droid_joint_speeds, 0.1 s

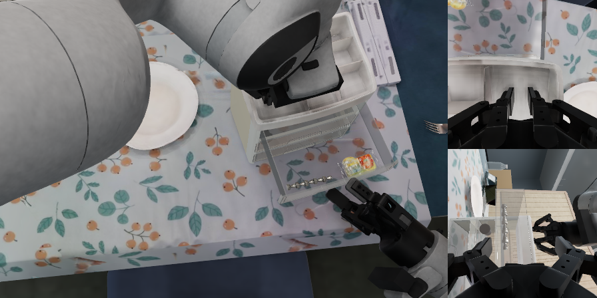R joints -21 27 -36 -163 75 68 36, 281 -258 169, 65 75 14, -10 -10 99, 85. L joints -27 14 -17 -113 6 127 73, 438 -159 211, 1 0 -100, -26 97 0, 20. Camera 109 -60 858, 34 -1 -94, -4 -100 0

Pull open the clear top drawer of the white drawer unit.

[-0.11, -0.09, -0.12, -0.06, -0.26, 0.03, -0.01, 0.00, 0.03, -0.12, -0.01, 0.18, -0.06, -0.29, 0.07, 0.76]
